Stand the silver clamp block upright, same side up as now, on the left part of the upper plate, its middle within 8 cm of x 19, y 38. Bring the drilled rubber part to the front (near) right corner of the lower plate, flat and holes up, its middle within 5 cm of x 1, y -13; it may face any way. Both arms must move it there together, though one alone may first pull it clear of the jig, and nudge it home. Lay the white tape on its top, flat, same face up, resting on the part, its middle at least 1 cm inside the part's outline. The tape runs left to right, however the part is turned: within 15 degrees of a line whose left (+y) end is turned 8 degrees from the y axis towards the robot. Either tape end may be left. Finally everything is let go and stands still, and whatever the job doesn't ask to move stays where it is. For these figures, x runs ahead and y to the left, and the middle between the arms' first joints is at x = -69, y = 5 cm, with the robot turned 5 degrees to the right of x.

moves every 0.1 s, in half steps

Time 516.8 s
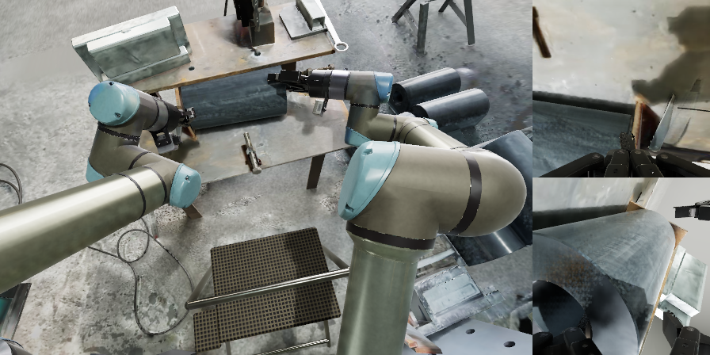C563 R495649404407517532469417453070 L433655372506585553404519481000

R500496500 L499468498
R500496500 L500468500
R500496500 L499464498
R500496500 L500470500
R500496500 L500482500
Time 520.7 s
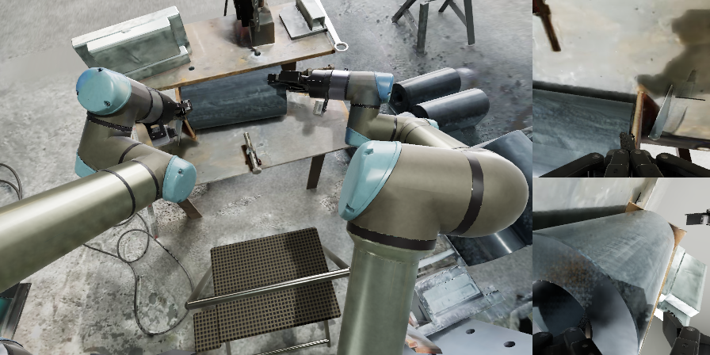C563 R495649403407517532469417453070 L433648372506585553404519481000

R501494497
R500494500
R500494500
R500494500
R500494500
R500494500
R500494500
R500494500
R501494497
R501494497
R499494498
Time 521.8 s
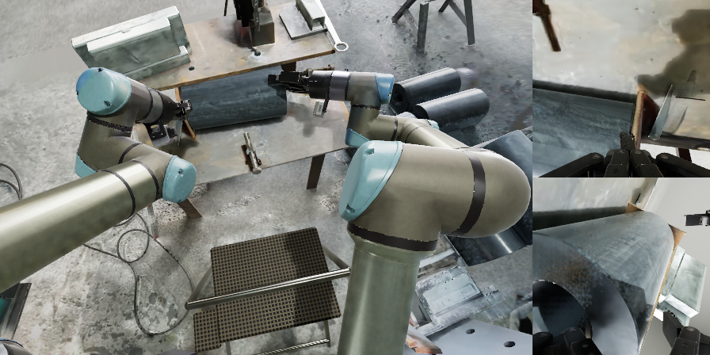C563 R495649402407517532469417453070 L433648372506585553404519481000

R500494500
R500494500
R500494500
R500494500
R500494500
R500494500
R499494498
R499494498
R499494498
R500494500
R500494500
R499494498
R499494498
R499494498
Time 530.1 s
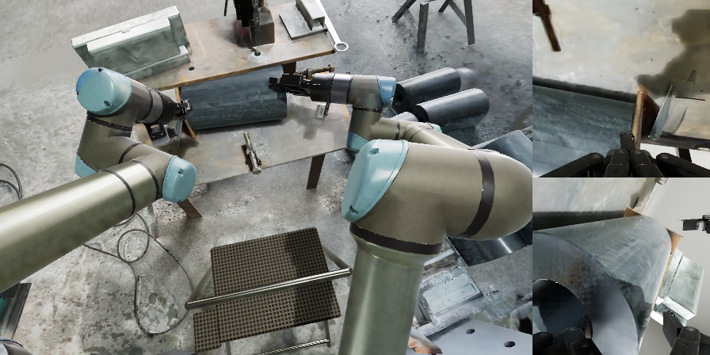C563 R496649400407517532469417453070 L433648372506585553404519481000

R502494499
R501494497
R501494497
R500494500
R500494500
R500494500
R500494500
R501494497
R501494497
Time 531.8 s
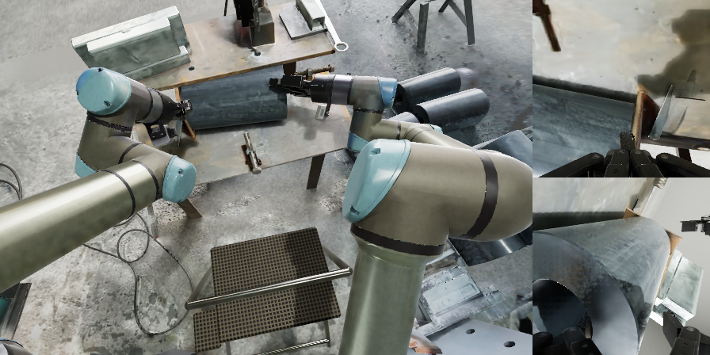C563 R496649399407517532469417453070 L433648372506585553404519481000

R499494498
R499494498
R499496498
R500496500
R499496498
R499496498
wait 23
R500496500
R500494500
R500494500
R499494498
R499492498
R499492498
R500492500
R499492498
R499492498
R501492497
R501492497
R501492497
R499492498
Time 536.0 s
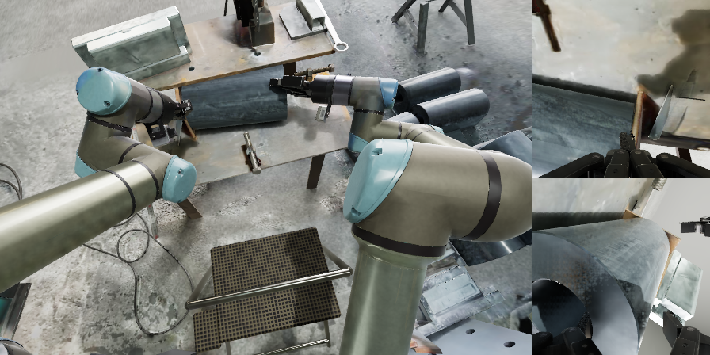C563 R496649398407517532469417453070 L433648372506585553404519481000

R499494498
R499494498
R501494497
R499494498
R499494498
R500500500
R500500500
R500502500
R500504500
R500506500
R500508500
R498510501
R496506509
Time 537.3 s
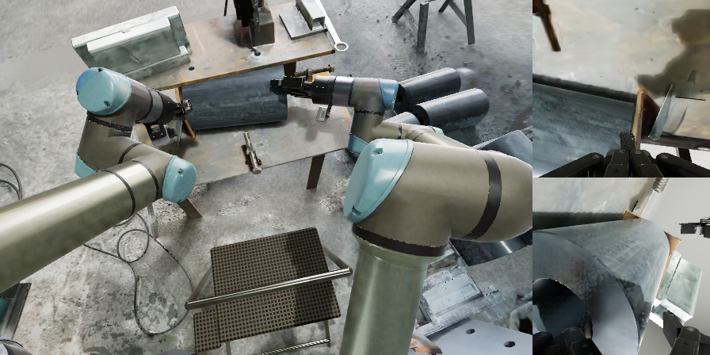C563 R497649398407517532469418452070 L433648372506585553404519481000

R496506509
R496506506
R496508500497500499517
R496508500497500499517
R496508500497500499517
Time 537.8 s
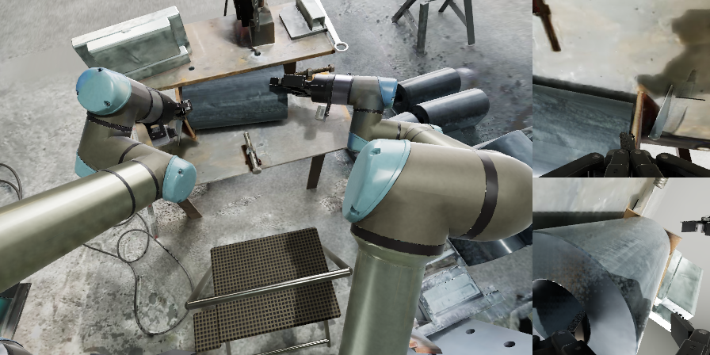C563 R496649399407517532469418452085 L433648372506585553404519481000

R500510500
R500510500
R500510500
R500508500
R500504500
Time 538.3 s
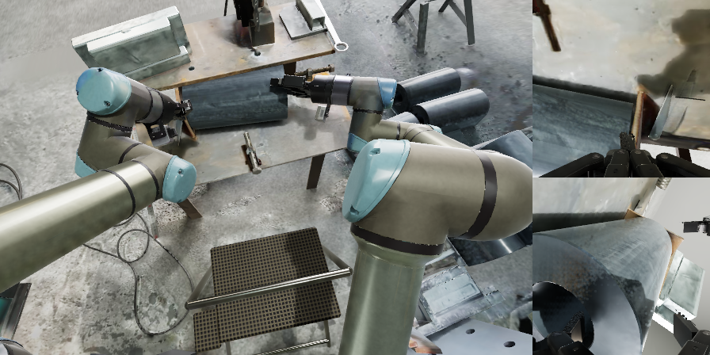C563 R496650399407518532468418453087 L433648372506585553404519481000

hold
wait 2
R500500500500500500493
R500500500500500500493
R500500500500500500486
R500500500500500500493
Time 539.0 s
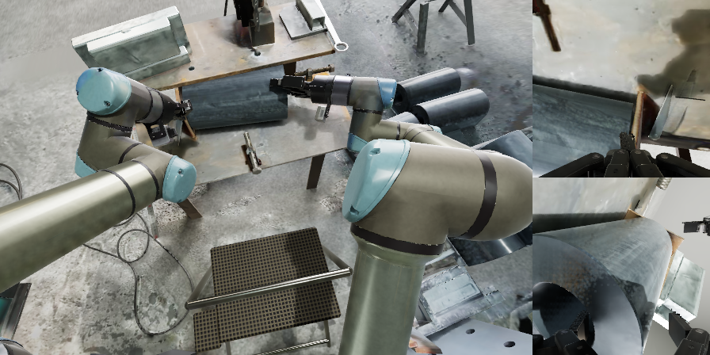C563 R496650399407518532468418453076 L433648372506585553404519481000

R498498501500500500490
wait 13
R500498500
hold
hold
R500498500
R500496500
hold
R500496500
R500496500
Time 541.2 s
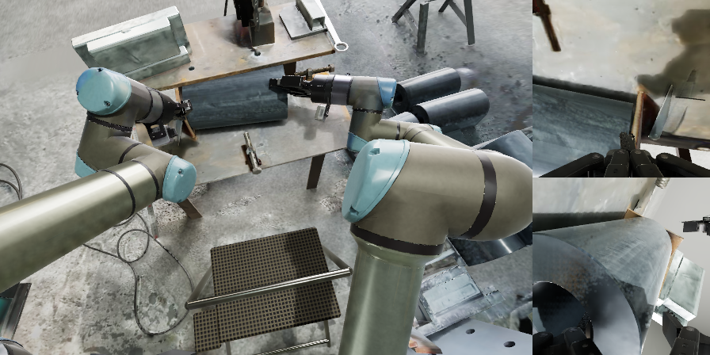C563 R496650399407518532468417453070 L433648372506585553404519481000

R500496500
R500496500
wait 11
R502498499
R502498499
R502496499
R500496500
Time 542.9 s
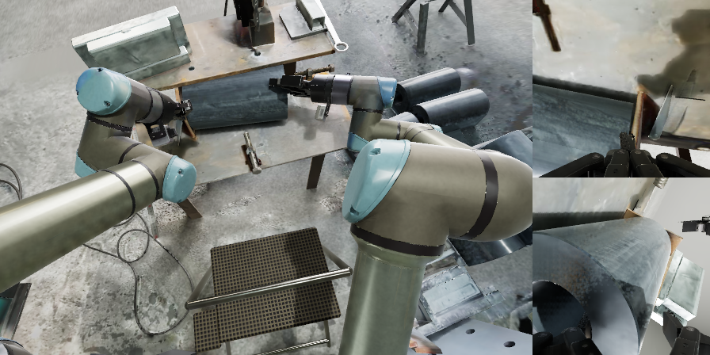C563 R496649399407518532468417454070 L433648372506585553404519481000

R500496500
R502496499
R502496499
R502496499
R502496499
R502496499
R502496499
R502496499
R502496499
R502496499
R502496499
R502496499
R501496497
R501496497
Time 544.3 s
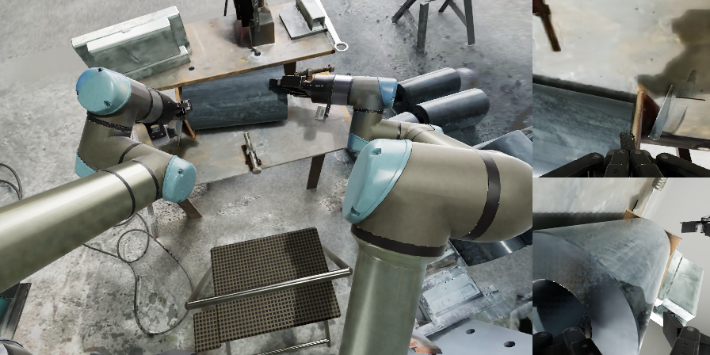C563 R496649398407518532468417454070 L433648372506585553404519481000

R502496499
R502496499
R502496499
R502496499
R502496499
R502496499
R502496499
R502496499
R503496496
R503496496
R502496499
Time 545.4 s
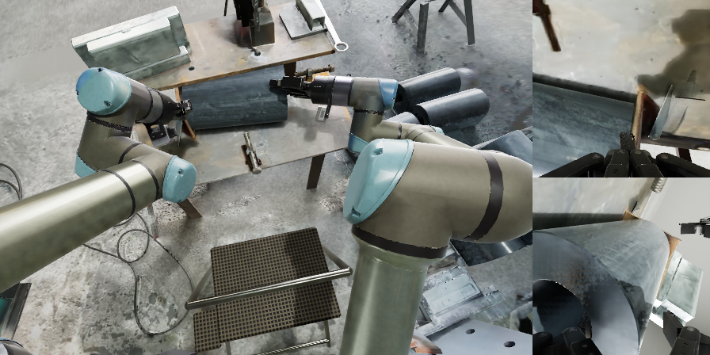C563 R496649397407518532468417454070 L433648372506585553404519481000

R503496501
R502496499
R502496499
R502496499
R502496499
R502496499
R502496499
R502496499
R504496498
R504496498
R504496498
R502496499
R502496499
R502496499
R502496499
R502496499
R502496499
R504496498
R504496498
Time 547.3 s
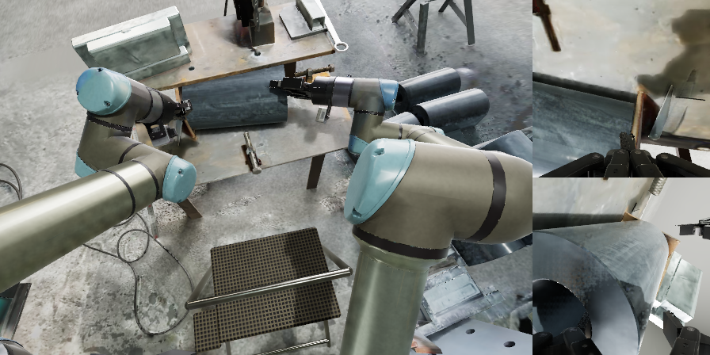C563 R496649396407518532468417454070 L433648372506585553404519481000

R502496499
R502496499
R502496499
R502496499
R502498499
R502498499
R504498498
R504498498
R502498499
R502498499
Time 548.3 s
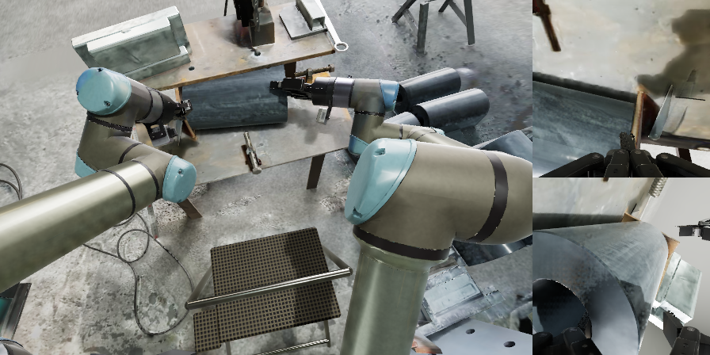C563 R497649396407518532468417453070 L433648372506585553404519481000

hold
hold
R502500499
hold
hold
hold
hold
hold
R501500497
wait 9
R500498500
hold
hold
R500496500
hold
R502496499
R502496499
R502496499
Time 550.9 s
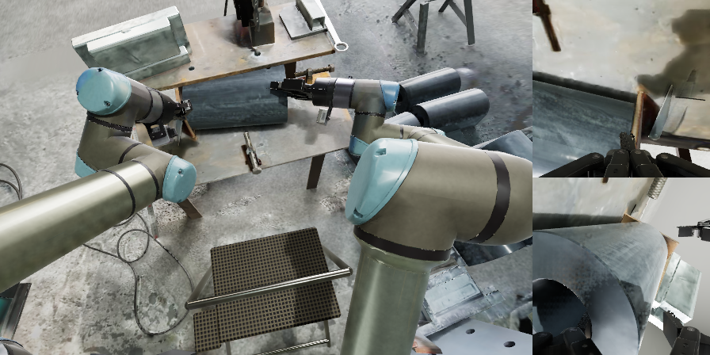C563 R497649395407518532468417453070 L433648372506585553404519481000

R500496500
R502496499
R502496499
R502496499
R502496499
R502496499
R502496499
hold
hold
R502496499
hold
R501496497
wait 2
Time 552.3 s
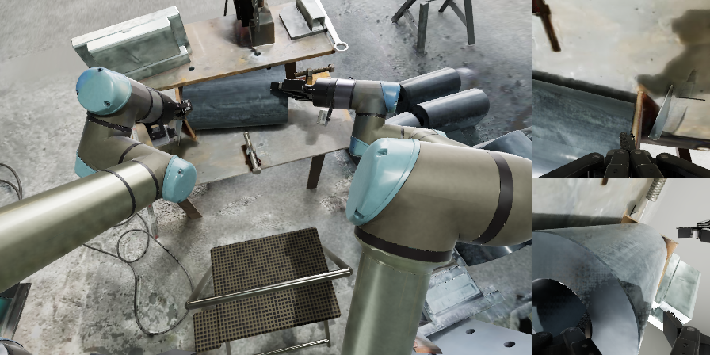C563 R497649395407518532468417454070 L433648372506585553404519481000

hold
hold
R502496499
R501496497
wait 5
R501496497
R501496497
hold
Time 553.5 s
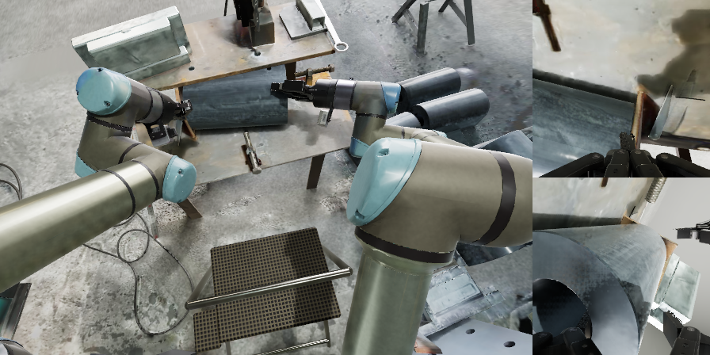C563 R497649394407518532468417454070 L433648372506585553404519481000

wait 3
R499496498
hold
R501496497
hold
hold
R500500500
hold
R500502500
R500504500
R500506500
R500508500
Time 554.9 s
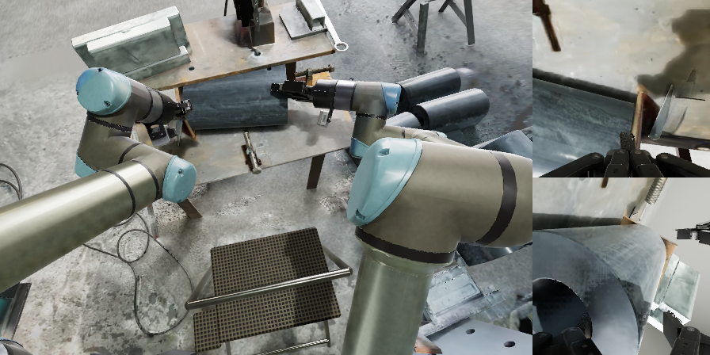C563 R497649394407518532468418453070 L433648372506585553404519481000

R500510500
R497510511
R497510511
R497510508
R497512499497500499517
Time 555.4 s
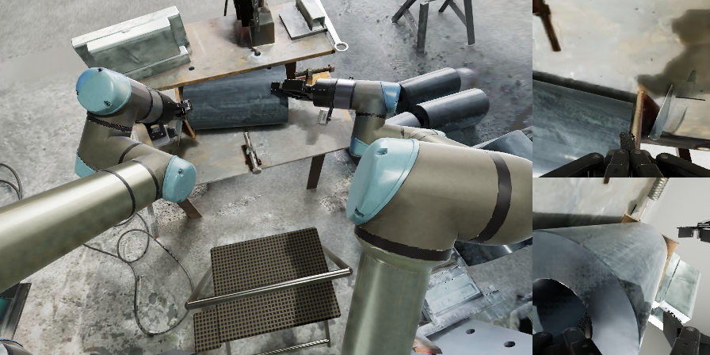C563 R497649395407517532468418453070 L433648372506585553404519481000

R497512499497500499517
R497512499497500499516
R497514499
R497512499
R500510500
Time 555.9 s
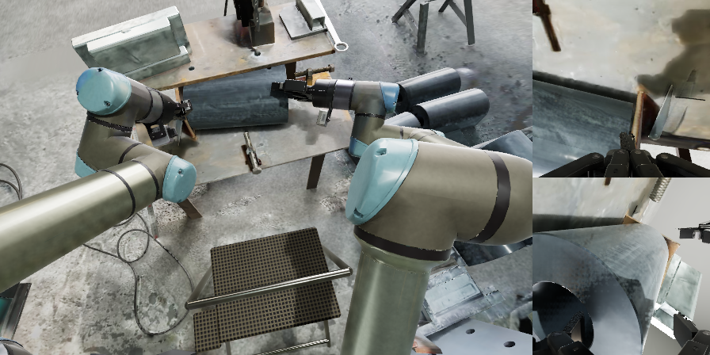C563 R497650395407518532468418453087 L433648372506585553404519481000

R500506500
R500504500
hold
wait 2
R500500500500500500495
R500500500500500500495
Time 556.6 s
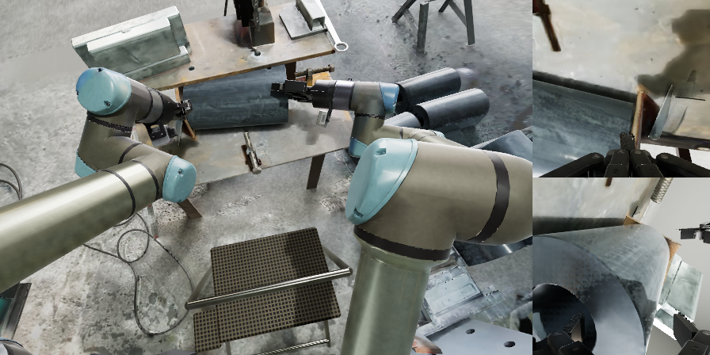C563 R497651395407518532468417453084 L433648372506585553404519481000

R500498500500500500490
R503498501500500500494
R503498501500500500490
R503496501500500500494
R503494501500500500493
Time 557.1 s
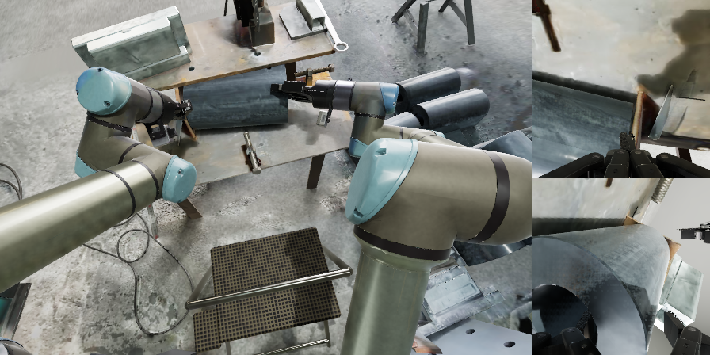C563 R497651395407518532468417454071 L433648372506585553404519481000

R503492501
R503492501
R503492501
R503494501
R500494500
R500494500
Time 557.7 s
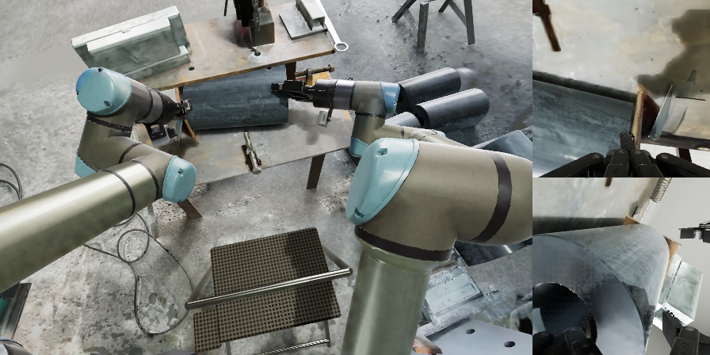C563 R497650395407518532468417454069 L433648372506585553404519481000

hold
hold
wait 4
R500498500
hold
R500496500
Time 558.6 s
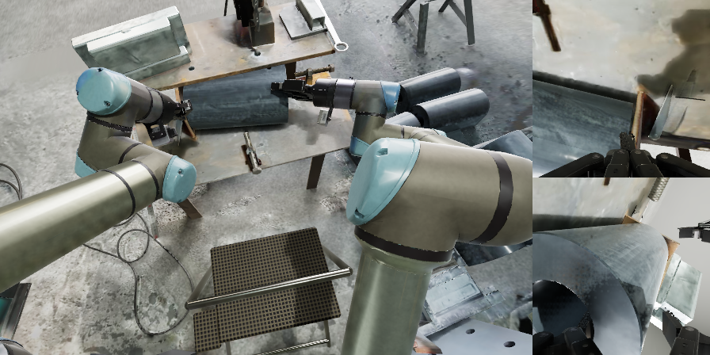C563 R497650395407518532468417454069 L433648372506585553404519481000

hold
hold
R500498500
hold
hold
R500498500
hold
R500496500
R500496500
R500496500
R500496500
R500496500
R500496500
R500496500
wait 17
R500498500
hold
R501498502
R501500502
hold
hold
hold
R501500502
R502500504
hold
hold
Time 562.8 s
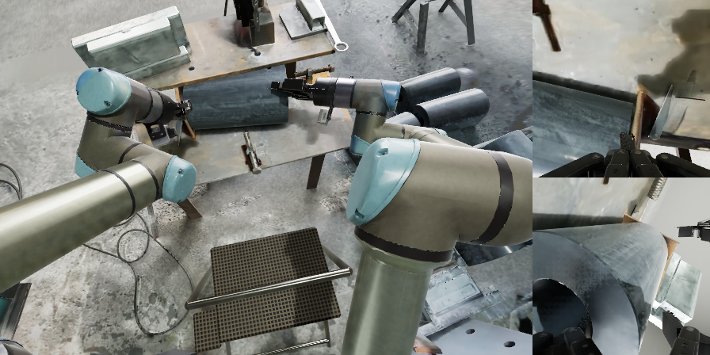C563 R497649395407518532468417454070 L433648372506585553404519481000

R501500502
R502500504
hold
hold
R501500502
hold
R502500504
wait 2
R501500502
R502500504
hold
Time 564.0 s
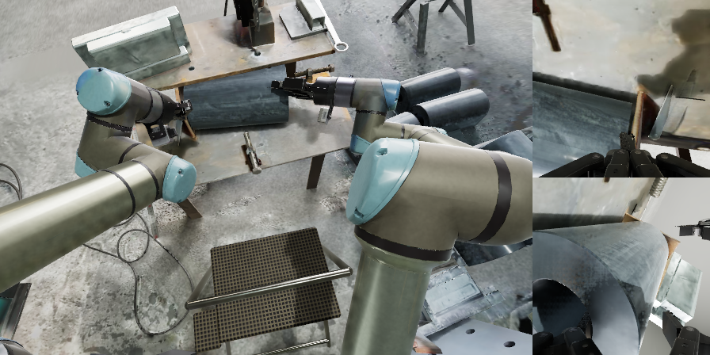C563 R498649396407518531468417454070 L433648372506585553404519481000

hold
hold
R502500504
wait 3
R501500502
R502500504
hold
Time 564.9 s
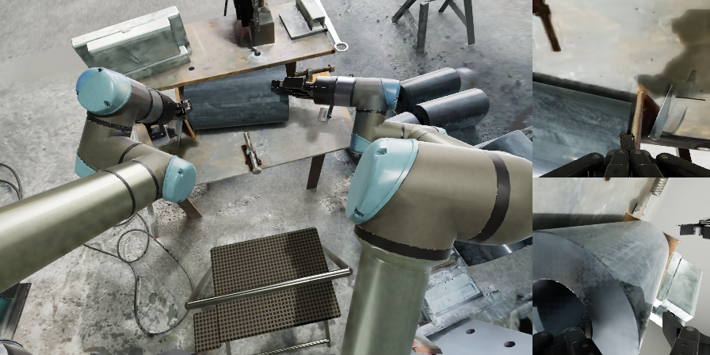C563 R498649397407518531468417454070 L433648372506585553404519481000

hold
hold
R502500504
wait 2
R500500500
hold
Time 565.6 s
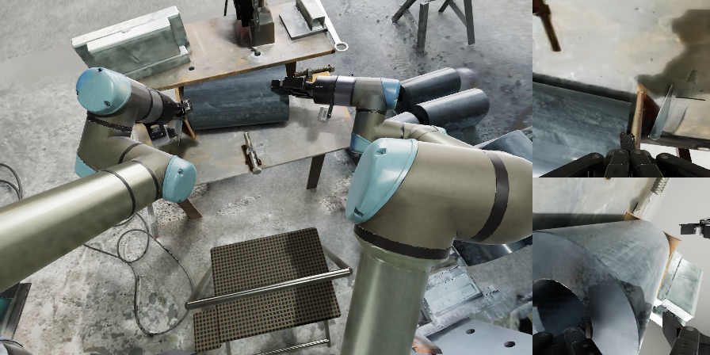C563 R498649397407518532468417453070 L433648372506585553404519481000

hold
hold
R500502500500500500517
R500502500500500500517
R500504500500500500517
R500506500
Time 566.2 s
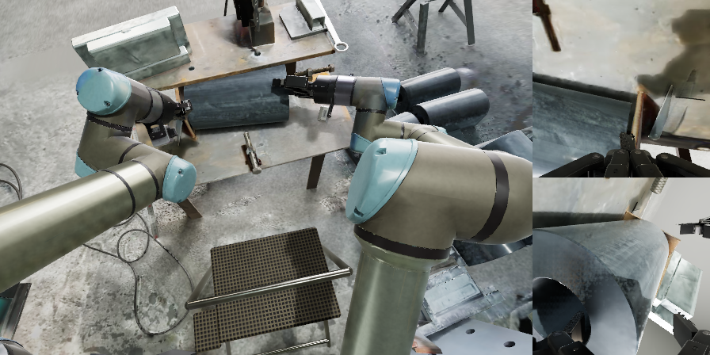C563 R498649397407518532468418453087 L433648372506585553404519481000

R500506500
R500506500
R500506500
R500506500
R500504500
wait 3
R499502498 L498512501
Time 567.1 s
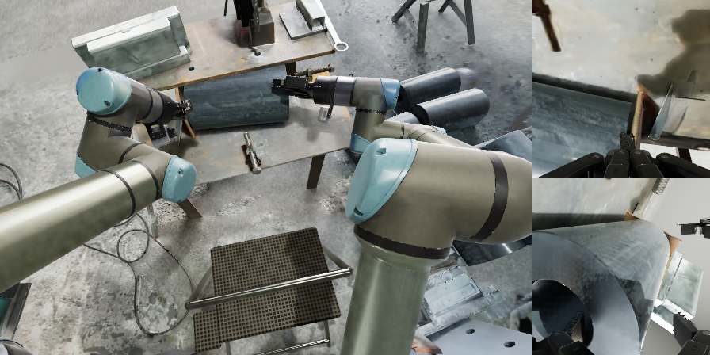C563 R498649397407518532468417453087 L433648372506585553404519481000

L496524502
L496534500
R500502500 L495530498
L495530498
L494532501
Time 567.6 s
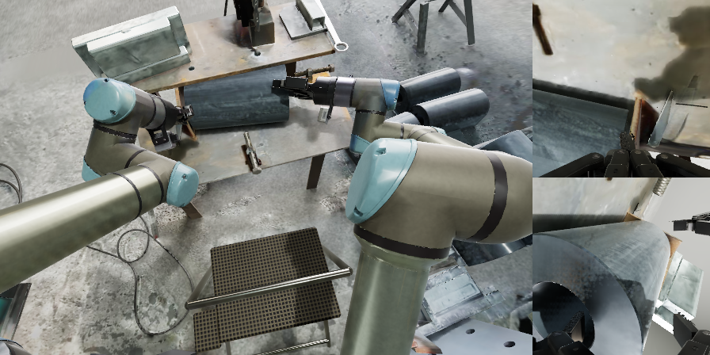C563 R498650397407518532468417454087 L433654372506585553404519481000

R499500498 L496534500
L496530500
L495526498
R500500500500500500490 L496524500
R500500500500500500490 L496524500
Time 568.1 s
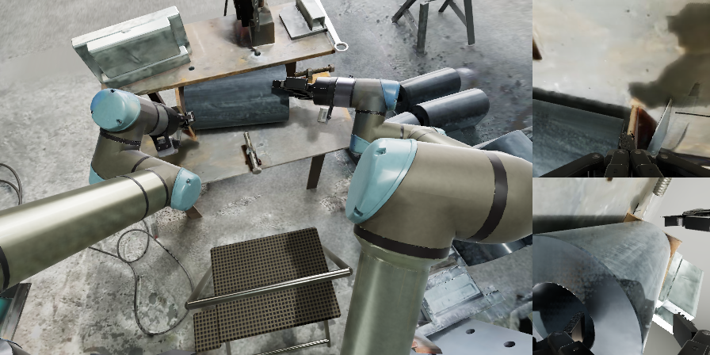C563 R498650397407518532468417454082 L432660372506585553404519481000

R500500500500500500490 L496522502
L496520502
L498518501
L498516501
R500500500500500500493 L498514501
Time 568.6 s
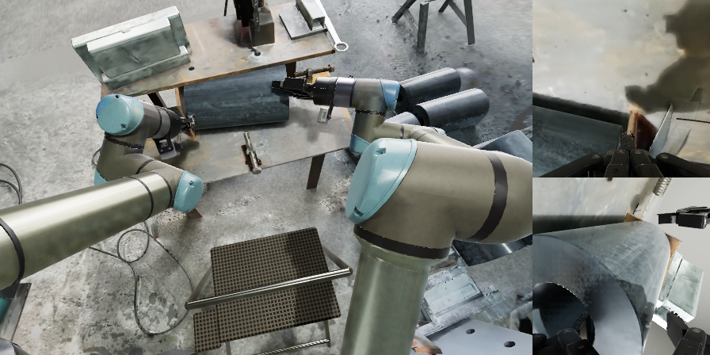C563 R498650397407518532468417454076 L431664373506585553404519481000

R500500500500500500493 L497512504
R500500500500500500493 L499512503
L500510504
L499506503
L500506504
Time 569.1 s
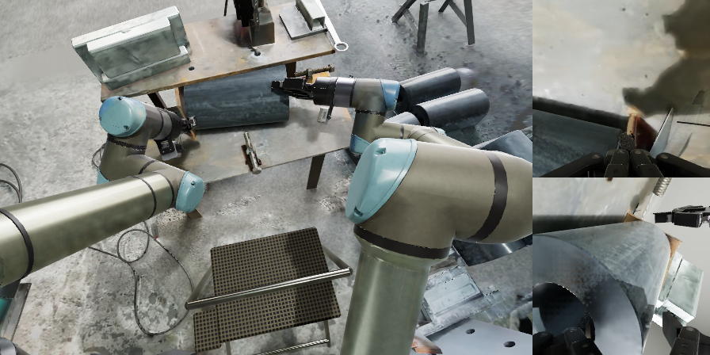C563 R498650397407518532468417454069 L431666373506585553404519481000

L500506504
L500506504
L500504504
L500504504
L500506504
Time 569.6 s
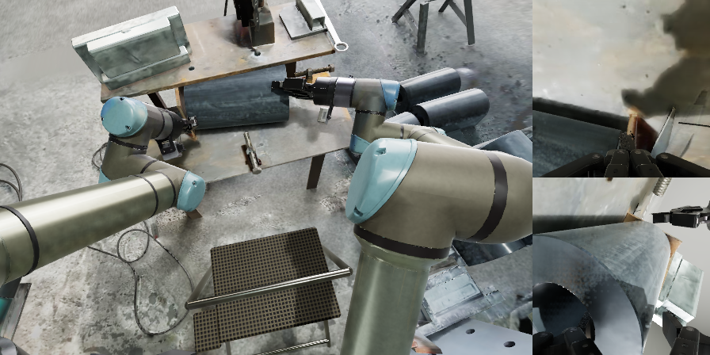C563 R498650397407518532468417454069 L431667374506585553404519481000

L499504503
L499504503
L500504504
L500506504
L500504504
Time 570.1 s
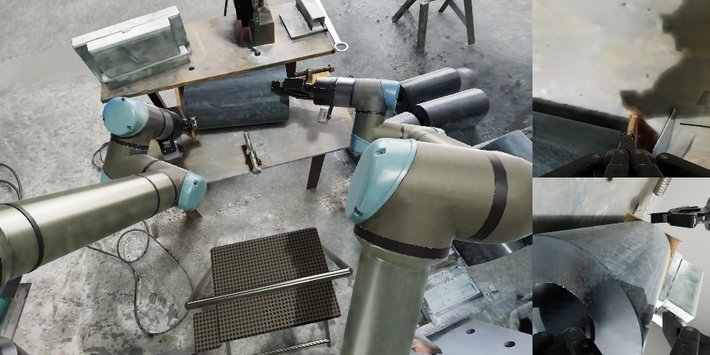C563 R498650397407518532468417454069 L431668375506585553404519481000

L500502504
L500502504
L500502504
L500502504
hold
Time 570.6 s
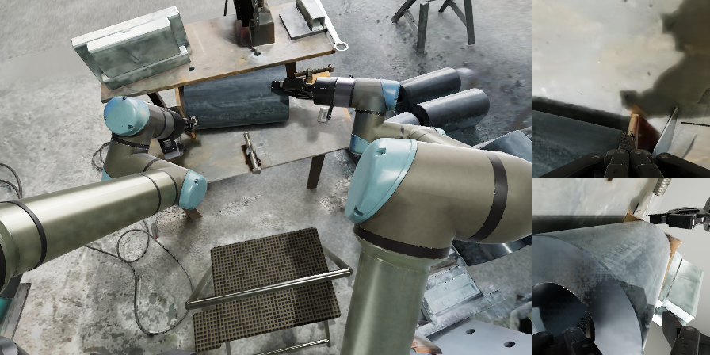C563 R498650397407518532468417454069 L432668376506585553404519481000

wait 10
R499498498
L503500501
R500496500
R500494500
R500494500 L504500503
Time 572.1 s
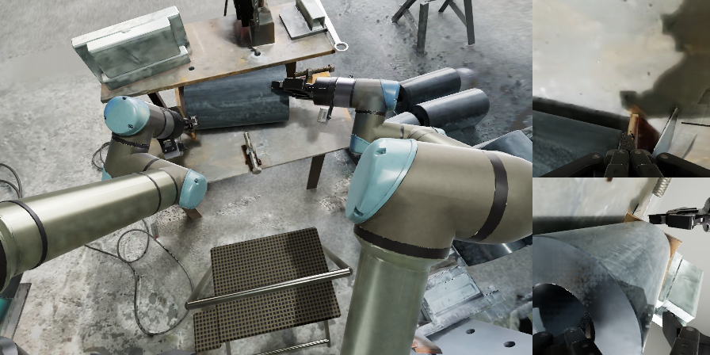C563 R498650397407518532468417454069 L431668376506585553404519481000

R500494500 L505498502
R500496500 L505498502
R500500500 L500500500
L500500500
hold
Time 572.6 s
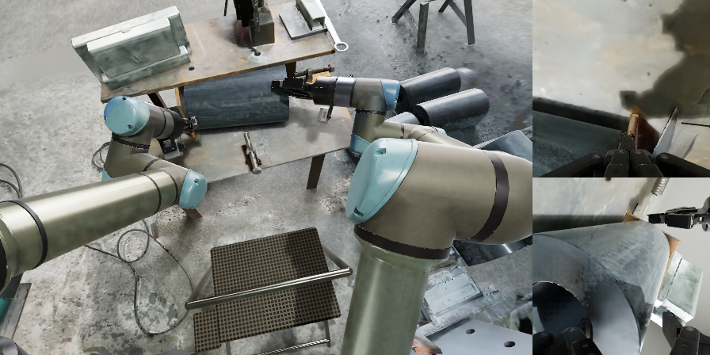C563 R498650397407518532468417454069 L431668376506585553404519481000

hold
hold
hold
R500502500500500500518 L497500499
R500502500500500500518 L496500500
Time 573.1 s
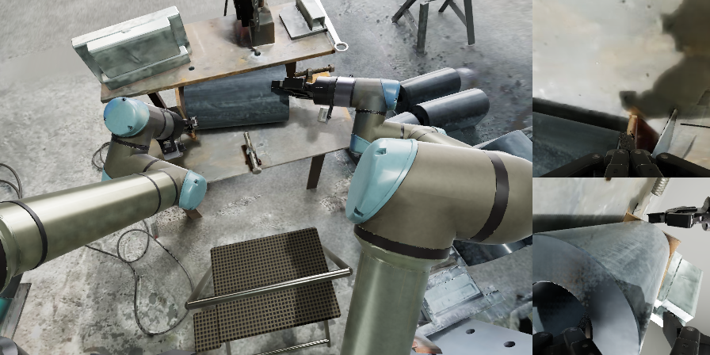C563 R498650397407518532468417453076 L431669375506585553404519481000

R500502500500500500517 L496500500
L497500499
hold
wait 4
R500502500500500500494
R500502500500500500494 L500498500
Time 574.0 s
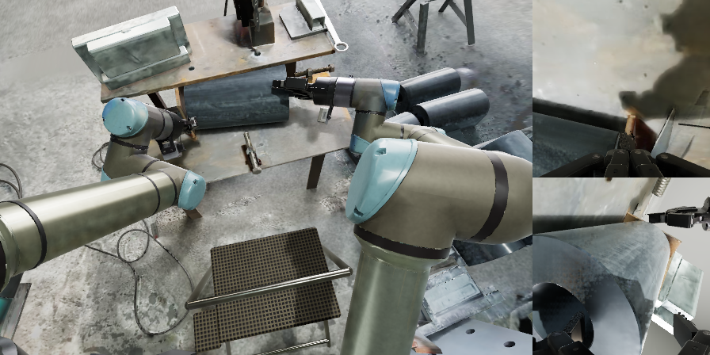C563 R498650397407518532468417453084 L431669375506585553404519481000

R500500500500500500488 L502498499
R501498502500500500494 L503498501
R501500502500500500489
R501500502500500500494 L504500500
R500500500500500500494 L505498502
